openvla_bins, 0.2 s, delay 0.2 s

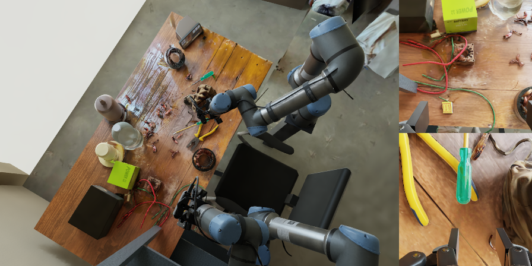R 66 -103 1387, -8 8 99, -43 -90 3, 37. L -57 255 983, -43 -2 90, 43 -88 19, 88. Camera 1440, -1 -22 -98

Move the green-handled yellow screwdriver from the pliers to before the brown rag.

124 131 128 130 130 129 105 128 128 128 128 128 128 255
